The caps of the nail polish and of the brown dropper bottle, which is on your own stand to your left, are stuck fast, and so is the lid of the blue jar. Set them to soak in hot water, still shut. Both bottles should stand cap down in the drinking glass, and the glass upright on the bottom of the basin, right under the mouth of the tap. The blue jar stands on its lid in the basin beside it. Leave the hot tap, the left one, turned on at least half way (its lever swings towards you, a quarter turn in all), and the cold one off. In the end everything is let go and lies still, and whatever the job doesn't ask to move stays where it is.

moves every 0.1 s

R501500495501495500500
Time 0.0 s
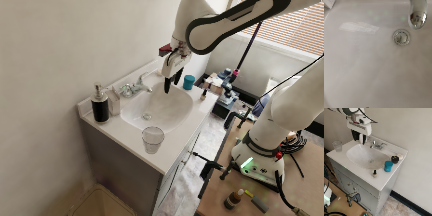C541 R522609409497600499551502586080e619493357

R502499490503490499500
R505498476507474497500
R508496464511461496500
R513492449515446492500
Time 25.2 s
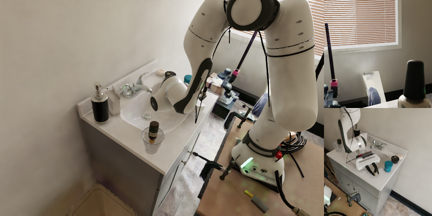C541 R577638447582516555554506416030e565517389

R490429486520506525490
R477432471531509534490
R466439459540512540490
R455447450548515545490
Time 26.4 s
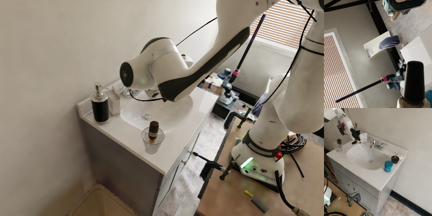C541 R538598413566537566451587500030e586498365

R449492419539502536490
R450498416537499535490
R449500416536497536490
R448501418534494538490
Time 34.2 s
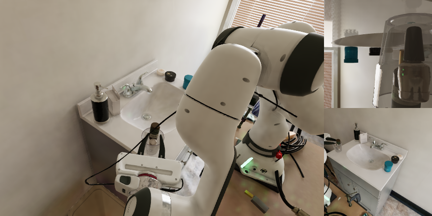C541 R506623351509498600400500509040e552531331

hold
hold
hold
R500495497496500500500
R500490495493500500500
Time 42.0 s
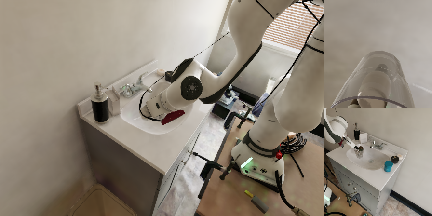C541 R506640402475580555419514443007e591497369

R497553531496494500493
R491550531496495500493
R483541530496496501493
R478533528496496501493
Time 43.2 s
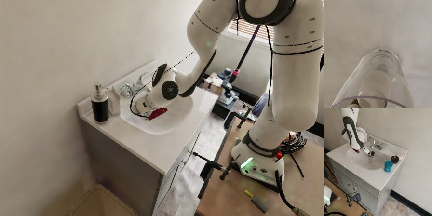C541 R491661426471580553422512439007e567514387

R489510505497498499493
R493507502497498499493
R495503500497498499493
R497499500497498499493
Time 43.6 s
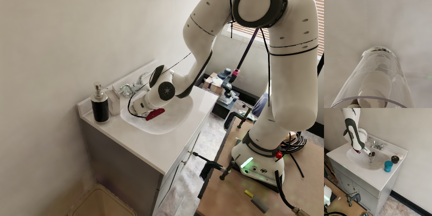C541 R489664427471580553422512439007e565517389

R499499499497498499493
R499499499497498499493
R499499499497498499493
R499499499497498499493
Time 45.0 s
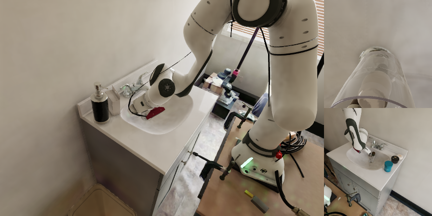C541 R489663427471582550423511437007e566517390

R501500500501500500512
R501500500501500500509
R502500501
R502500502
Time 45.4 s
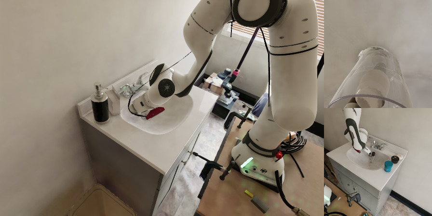C541 R488663427470581550423511437018e566517390

R502500501
R503498499
R504496497
R506488492
R509481488
R515469483501500499500
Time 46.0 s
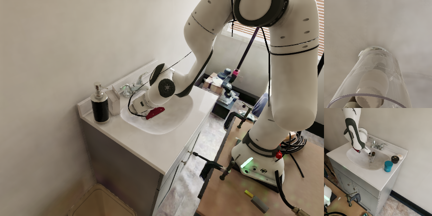C541 R488662426471581550423511437018e567515389

R521459480503499498500
R531448481507497494510
R540440482512494490510
R552432484516492484516
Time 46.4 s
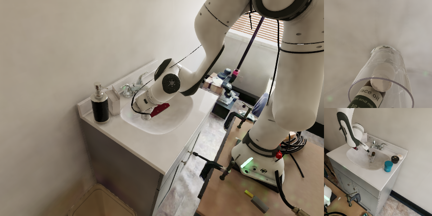C541 R493653423473581553426517435027e573508384

R561426486520490480511
R567423488521489475517
R570423489521488472512
R568431495520487467515
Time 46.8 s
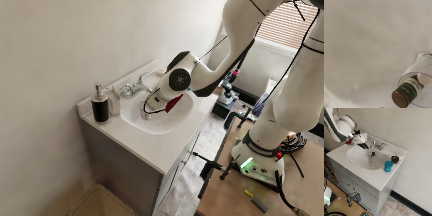C541 R507634421485574566440546435049e590497371

R565440500520485463510
R558456511519483456511
R552470518519482451507
R544486527517482444508
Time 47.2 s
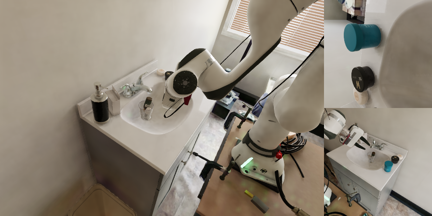C541 R527618426505558581485581443065e603494363

R538498532515483439505
R532506536511486433507
R526510539509488429505
R519512542504492427507
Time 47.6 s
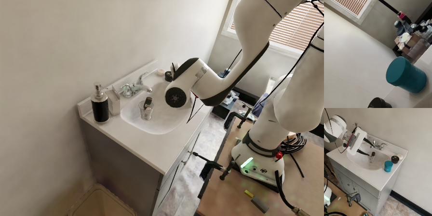C541 R540617435523539589540580454073e596495366

R516515544501495426500
R513525542497499432500
R511535540495501438500
R506548533495501452500
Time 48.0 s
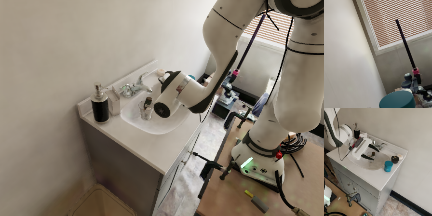C541 R547620445541517590583534456077e576504375

R501556528496500463500
R497549521497499474500
R495539516499498482500
R493522513500498489500
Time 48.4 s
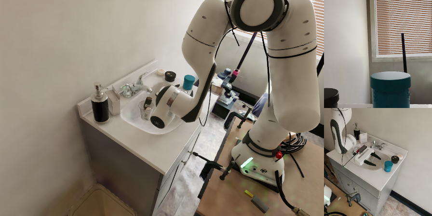C541 R550636450546508589589503454077e560518383

R492509510501498494500
R492500509501498497500
R492496508
R493496508
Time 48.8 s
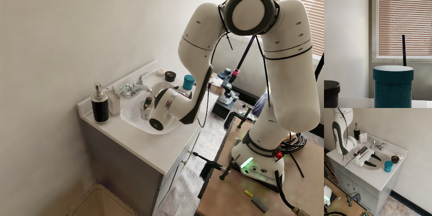C541 R549638451546507589589500454077e558521384

R494496507
R496497506
R497498503
R498499501
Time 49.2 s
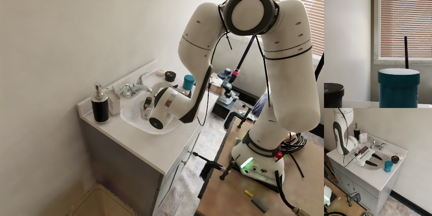C541 R548637453545506589589500455077e558521384

hold
hold
hold
hold
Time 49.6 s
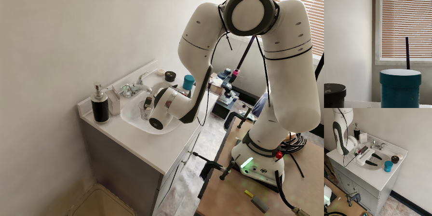C541 R547637452544505590590500456077e558521384

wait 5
R502501503
R504501507
R509503518
R514504528
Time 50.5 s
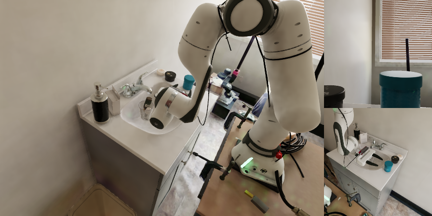C541 R549637455544504590590500456077e558522385

R519508538
R524511544
R524513541497501502500
R521513536497501502500
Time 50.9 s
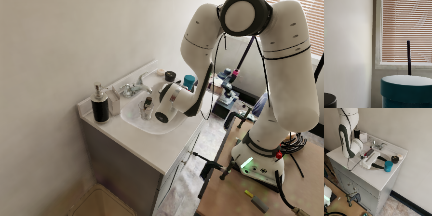C541 R555638467544503590590499456077e559523389

R514512525498501503500
R508511517498500503500
R503510509498500503500
R501509504498500503500
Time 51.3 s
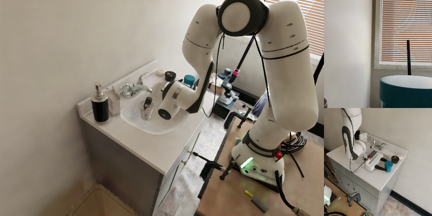C541 R558639472545503589589498455077e560523391

R501508502498500503500
R501507502498500503500
R501507502498500503500
R501507502498500503500
R501506502498500503500
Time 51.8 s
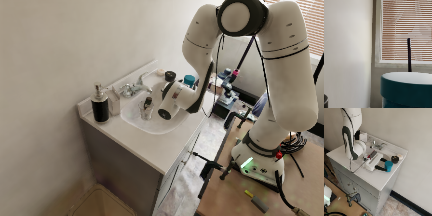C541 R557640472544504590590498456077e560524392

R502504502
R501502501
hold
hold
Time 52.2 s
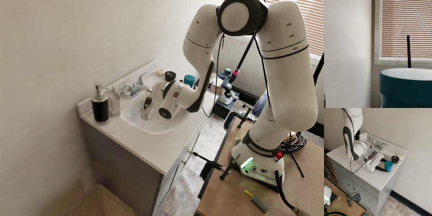C541 R558641473545505589589499455077e560524393

R499499498
R499499498
hold
hold
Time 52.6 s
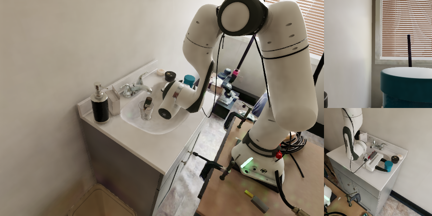C541 R558641473544506589590500456077e560524392

R501498499
R501498500
R501498500
R501498500
R501498499
R500498499
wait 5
R501499499500500500460
R501499499500500500460
R500499500501500500460
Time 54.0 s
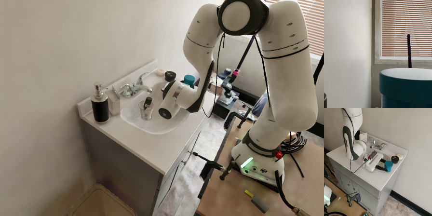C541 R558641472544506589590500456060e560523392

R500499500501500500460
R500499500501500500460
R500499500501500500460
R500491500504501507490
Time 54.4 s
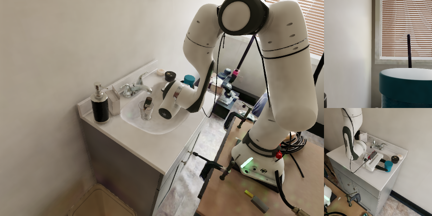C541 R558641472544506589590500456060e560523392

R500483500508501514490
R500463500517502533490
R501445499524503548490
R502442499530504560490
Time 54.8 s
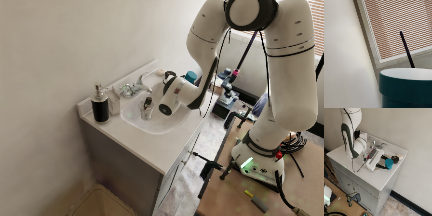C541 R557632473544505589582537457060e565518390

R503446498533504567490
R504460498535504570490
R505473497536503571490
R505485498535503569490
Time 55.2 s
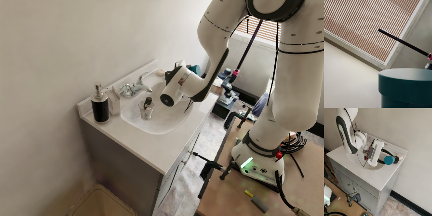C541 R557620473544504590534592479060e573510386

R503493499526502551490
R502496500527502552490
R500499501529502555490
R499500502524502545490
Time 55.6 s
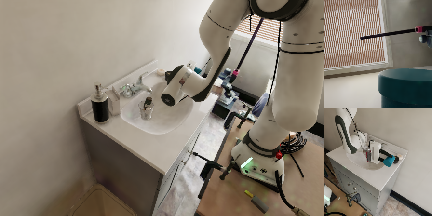C541 R558619473545504589481598505060e574509385

R499502502526501550490
R499504503528501553490
R498505503524501544490
R498507503527501549490
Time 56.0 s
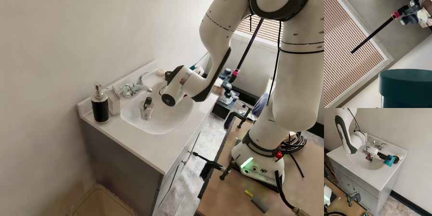C541 R559619472545504589438574528060e573509385

R498514504528501552490
R497521504531501557490
R496533505527501549490
R495542505523501541490
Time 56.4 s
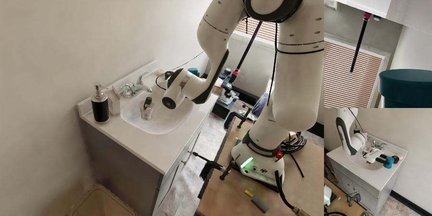C541 R560624472545504589413524543060e571511387

R494543506517501528490
R493540507512500518490
R492530507508500510490
R492522507505500505490
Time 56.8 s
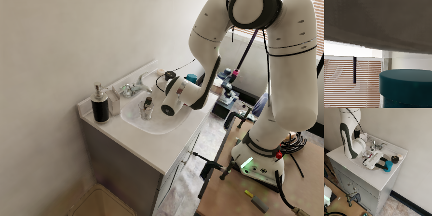C541 R560633472545503589411503545060e565518390

R492513507504500503490
R492508507503500502490
R493505506
R494504505
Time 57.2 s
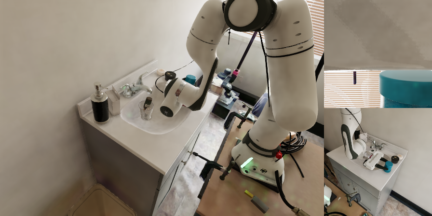C541 R559635472545503589411501545060e563520391

R495504505502500501520
R495504504502500501520
R496505504502500500517
R497505503
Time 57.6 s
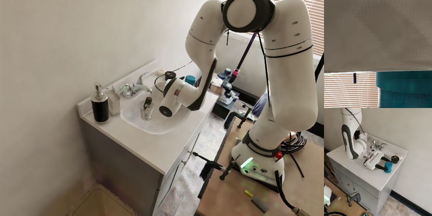C541 R558635473545502589411500545079e562521391

R499505501
R499503500
hold
R500498500497499502500
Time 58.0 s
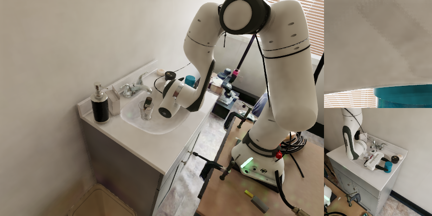C541 R558637474545501589411500545079e561523392

R501498499494499503500
R502498498486499507500
R504497497478500511500
R507494496469500514500
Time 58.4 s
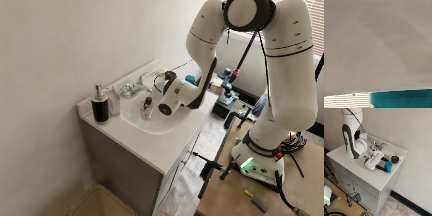C541 R557639474544513589411499545079e565518392

R509489495464499516500
R508487493461499518500
R507486491460498519500
R505488489462499518500
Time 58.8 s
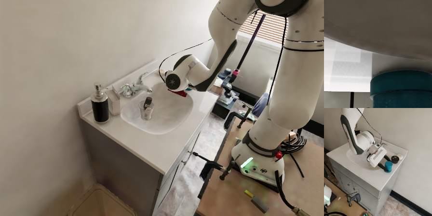C541 R557639475539551577411499546079e582506390

R502490488465498516500
R500493487473498513500
R498495487480497509500
R498497487487498506500
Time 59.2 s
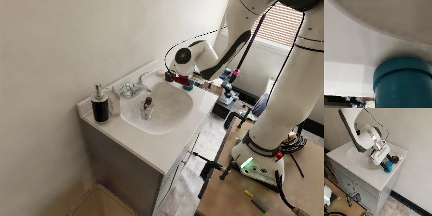C541 R557638474532572561411500546079e593501387

R498498488492498503500
R499497489495498502500
R499496490496498502500
R499496490496498502500
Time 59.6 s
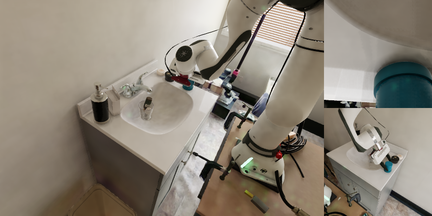C541 R557639473531575559411500546079e593500387

R500495492497498502500
R501495495
R502496498
R502499500
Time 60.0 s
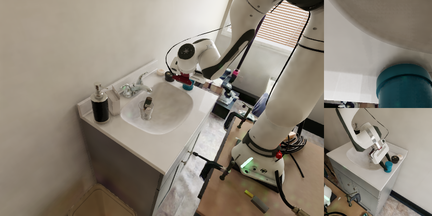C541 R557637471529576558411500545079e595499385

hold
R500502501
R499502501
R499502501
R499502501
R499502501
R499502501
R499502501
R499502501
R499502501
R499501501
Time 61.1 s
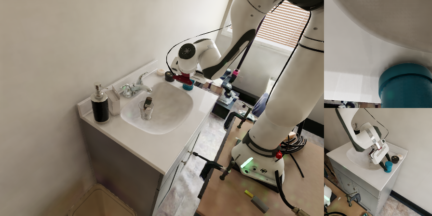C541 R557637471529577558411500545079e596499385

R499501501
R499500502
R498500502
R498500502
R499500502
hold
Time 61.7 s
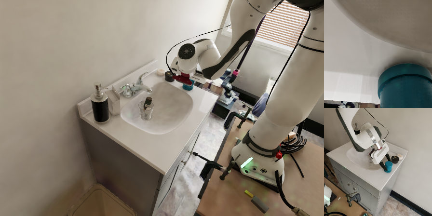C541 R557637471529577558411500545079e595499386

hold
hold
hold
R500499500500500500460
R500499500500500500460
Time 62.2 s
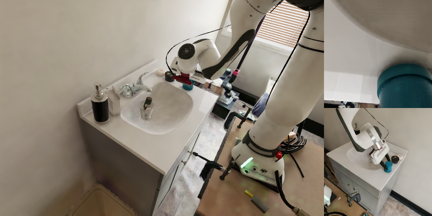C541 R557638472529577558411500545063e595499386

R500499500500500500460
R500499500500500500460
R500499500500500500460
R500499500500500500460
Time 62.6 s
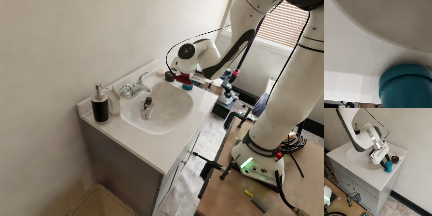C541 R557637472529577558410500545060e596499385

R498492498500499500490
R497485496500498500490
R489476486498491499490
R482468475497485498490
R470474455493475496490
R462484437490467495490
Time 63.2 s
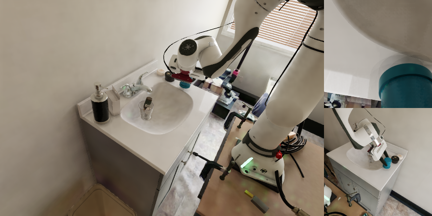C541 R550633467520578559405503530060e598497381

R459499427489462493490
R460510424489461491490
R462522428490462490490
R463530433491464490490
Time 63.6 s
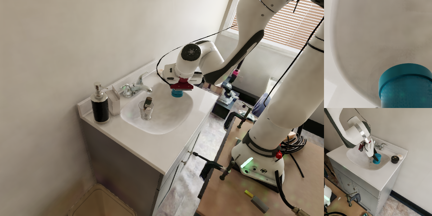C541 R536636446505584554401510492060e598496377

R463539439493466491490
R463547444494468491490
R465551454495471492490
R464551464495473493490
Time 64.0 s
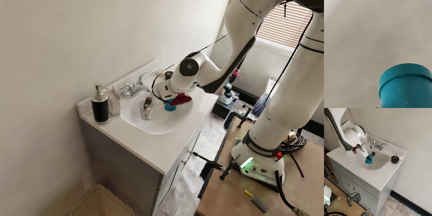C541 R528647431496587549408516464060e592498379

R466549480496478496490
R468548491496481498490
R473543499497486499490
R476539502497489500490
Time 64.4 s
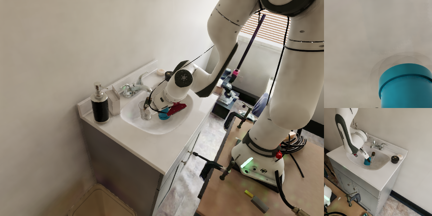C541 R519661426490589544419519444060e579506388

R480531503498493500490
R483524503498496501490
R488516503
R490510502
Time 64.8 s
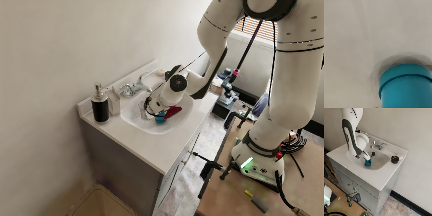C541 R516668427490590543422519441060e573512392

R494505500
R496502500
R497500499
R498500499
